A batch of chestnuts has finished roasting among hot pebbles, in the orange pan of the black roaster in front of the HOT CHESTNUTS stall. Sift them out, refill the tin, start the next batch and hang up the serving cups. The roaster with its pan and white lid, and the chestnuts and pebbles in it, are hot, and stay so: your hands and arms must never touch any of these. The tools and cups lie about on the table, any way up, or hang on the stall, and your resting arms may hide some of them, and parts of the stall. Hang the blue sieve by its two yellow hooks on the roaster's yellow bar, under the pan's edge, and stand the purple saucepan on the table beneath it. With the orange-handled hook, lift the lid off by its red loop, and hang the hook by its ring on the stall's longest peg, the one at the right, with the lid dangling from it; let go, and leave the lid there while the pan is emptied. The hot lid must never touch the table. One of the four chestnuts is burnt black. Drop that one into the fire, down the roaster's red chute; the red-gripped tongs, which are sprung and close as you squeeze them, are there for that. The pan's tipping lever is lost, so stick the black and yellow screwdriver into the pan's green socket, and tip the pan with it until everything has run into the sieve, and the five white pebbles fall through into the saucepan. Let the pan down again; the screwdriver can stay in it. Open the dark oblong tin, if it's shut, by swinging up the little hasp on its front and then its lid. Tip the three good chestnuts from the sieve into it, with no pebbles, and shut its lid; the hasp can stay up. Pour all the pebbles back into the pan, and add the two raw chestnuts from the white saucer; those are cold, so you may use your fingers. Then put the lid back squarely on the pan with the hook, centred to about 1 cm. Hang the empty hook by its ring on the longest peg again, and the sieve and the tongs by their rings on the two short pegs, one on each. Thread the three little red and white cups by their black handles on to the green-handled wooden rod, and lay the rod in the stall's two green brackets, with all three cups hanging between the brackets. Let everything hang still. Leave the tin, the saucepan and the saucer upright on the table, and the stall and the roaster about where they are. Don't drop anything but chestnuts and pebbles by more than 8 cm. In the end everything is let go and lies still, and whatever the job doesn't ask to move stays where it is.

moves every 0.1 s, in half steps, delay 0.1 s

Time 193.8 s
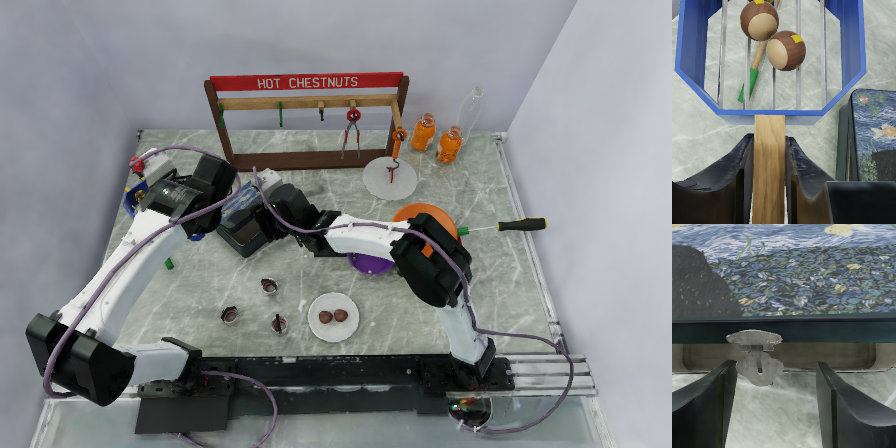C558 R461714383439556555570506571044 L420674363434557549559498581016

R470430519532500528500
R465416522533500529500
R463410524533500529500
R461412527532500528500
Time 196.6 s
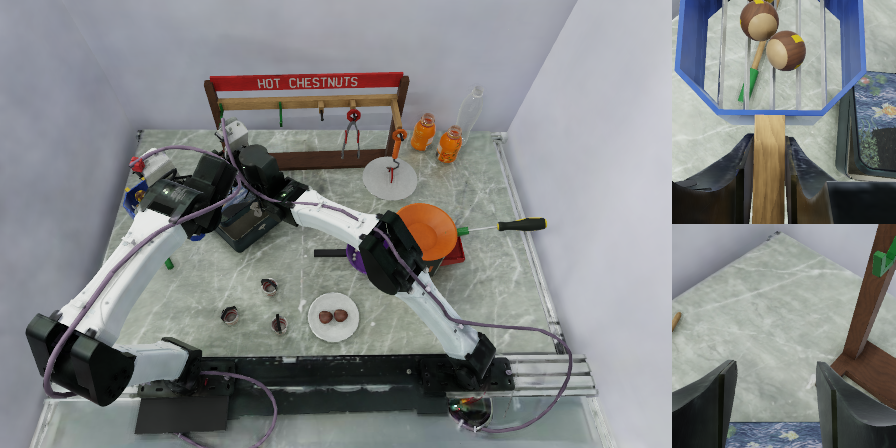C558 R433685408428517567569506572044 L420674363434557549559498581016

R493532508500498494500
R493530508500498494500
R495530506500498494500
R497522503
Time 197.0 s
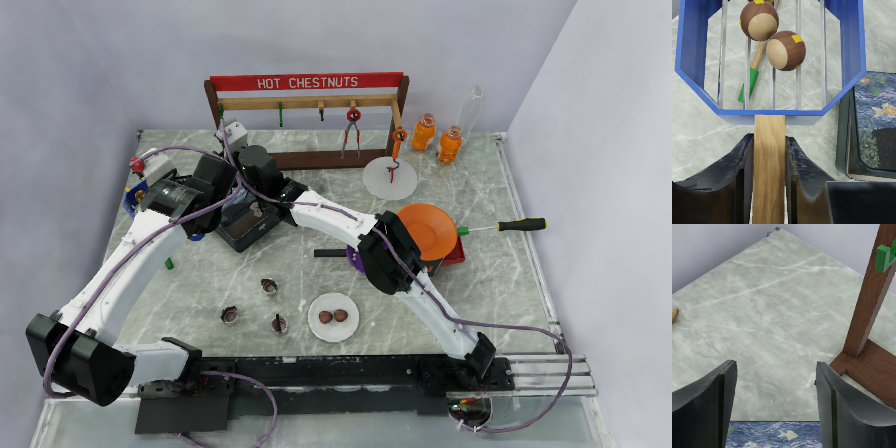C558 R433688408428518567568505573044 L420674363434557549559498581016

R498508499
R498494499
R498490499
R498490499
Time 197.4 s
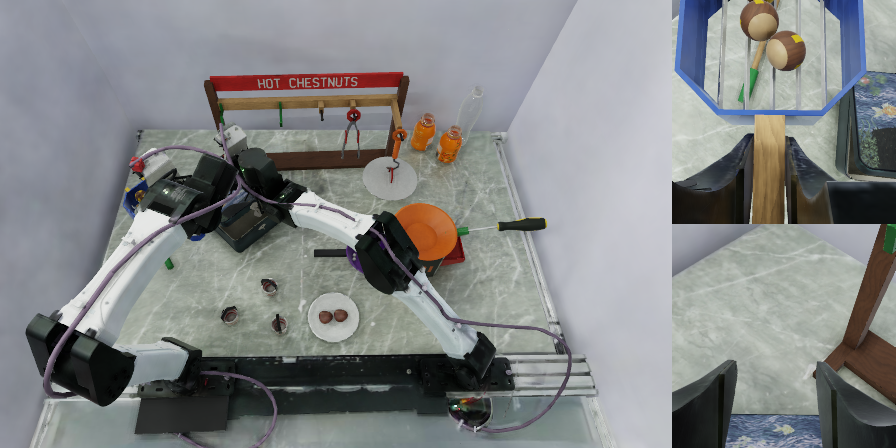C558 R433691409428520566568504573044 L420674363434557549559498581016

R498492499
R498492499
R498492499
R498494499
R498494499
R500494500
R500496500
R512494486
R525492474
R546492453
R561468439
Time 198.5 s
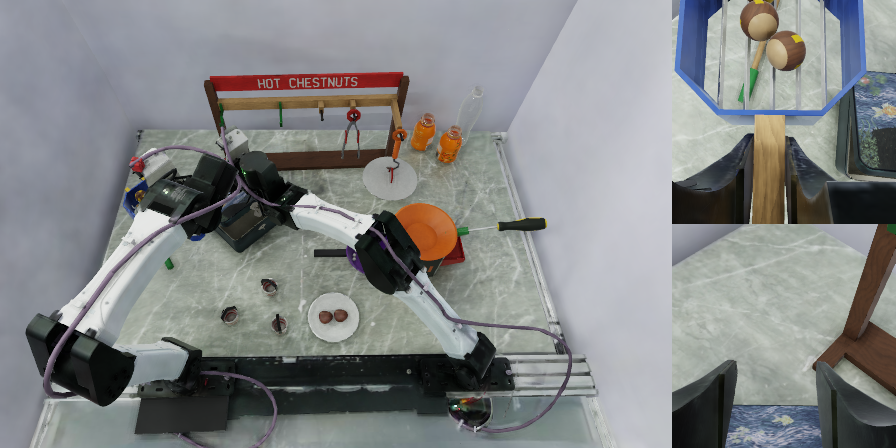C558 R435696407428524566568504573044 L420674363434557549559498581016

R550430448508500512500
R547408446512500516500
R548414441512500516500
R551446436506500511500
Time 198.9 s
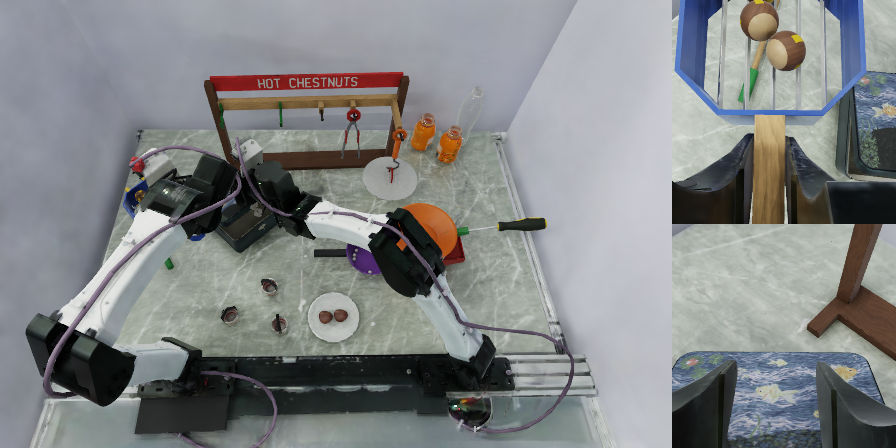C558 R444694400428525565568504573044 L420674363434557549559498581016

R555468434506500508500
R558480436506502508500
R552488447505502507500
R548494451506502508500
